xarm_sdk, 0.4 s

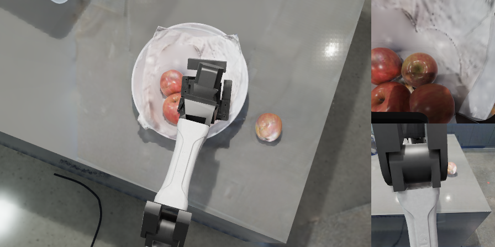R 496 31 124, 45 3 -89, 22 -97 8, 73. Camera 169 -31 1301, 23 8 -97, 35 -94 0
arm.set_servo_cartesian([496.4, 31.4, 123.7, 174.6, -26.6, 15.3])
arm.set_gripper_position(834)

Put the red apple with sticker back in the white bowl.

arm.set_servo_cartesian([483.5, 31.7, 145.5, 175.3, -27.5, 13.9])
arm.set_gripper_position(850)
